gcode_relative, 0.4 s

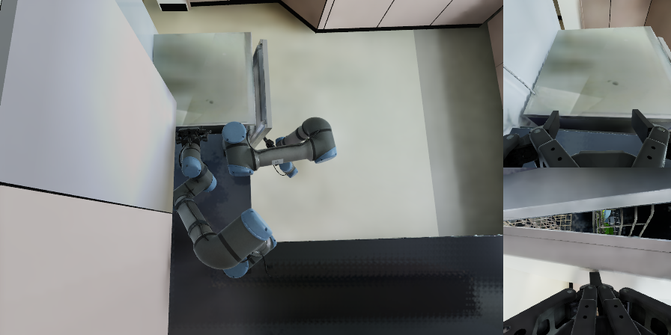R -173 -440 504, 58 -81 -12, -1 -16 99, 0. L 200 -323 1075, 13 -77 -62, -99 -10 -9, 87. Camera -76 141 2418, 0 -20 -98, -100 2 0

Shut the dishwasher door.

T1 G91 G1 X2.5 Y0.3 Z0.7 A-0.1 B-0.5 C0.1 S0.1
T2 G91 G1 X0.0 Y0.0 Z0.0 A0.0 B0.0 C0.0 S87.1
